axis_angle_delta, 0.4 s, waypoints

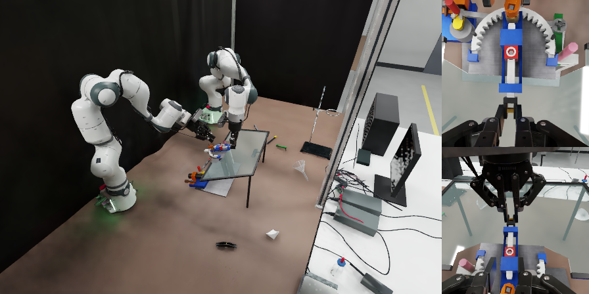R 312 -52 272, 82 18 -55, 21 -98 0, 30. L 444 -23 251, 0 -4 -100, -21 98 -4, 18. Camera 954 -1103 1122, -39 70 -60, 88 48 0

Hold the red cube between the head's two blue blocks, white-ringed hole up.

right rotation: -0.57 -0.51 -0.65 0.1; gripper: 3.0
left position: -1.2 -0.3 -0.4; rotation: -0.51 0.86 0.02 0.4; gripper: 0.0
